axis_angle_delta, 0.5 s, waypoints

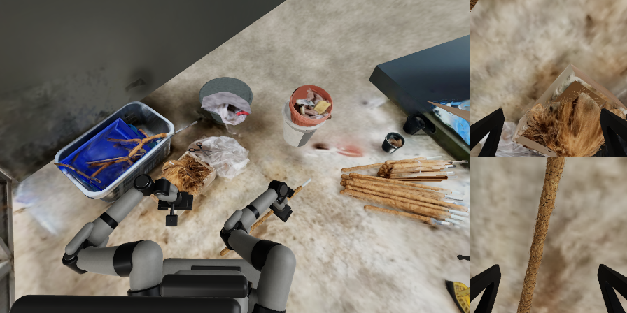R 436 -261 118, 14 8 -99, -58 -80 -14, 88. L 367 172 288, 2 -1 -100, -2 100 -1, 89. Camera -91 -50 1376, 56 -1 -83, 2 -100 3

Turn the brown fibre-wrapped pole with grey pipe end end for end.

right position: -0.3 0.5 -0.3; rotation: 0.30 0.88 -0.37 0.3; gripper: 9.0
left position: -0.1 -0.2 -0.1
